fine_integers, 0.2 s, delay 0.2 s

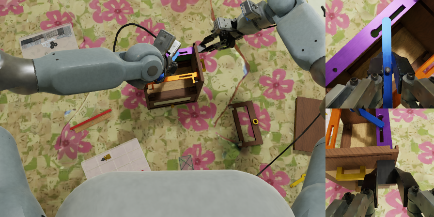R 561 -138 243, -11 70 -71, 99 15 0, 24. L 504 -27 251, 38 -24 -89, -55 -83 -1, 11. Camera 97 6 1200, 26 0 -97, -2 -100 0
56076,-13776,24321,-16031,-18742,-6659,2388,50401,-2712,25114,28145,-8538,6704,1144

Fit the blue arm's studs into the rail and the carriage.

56091,-13752,24313,-16033,-18737,-6672,1717,50682,-2202,25131,27532,-9914,6442,0
